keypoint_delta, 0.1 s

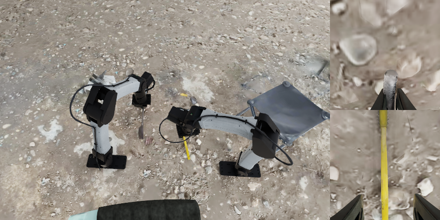R 104 841 325, -1 99 16, 98 -2 19, 50. L -132 905 512, 1 100 1, 100 -1 1, 12. Camera 936, 0 88 48, 100 0 0

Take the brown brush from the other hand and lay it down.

R501503500494501492503502496 L498514502485501494509500495
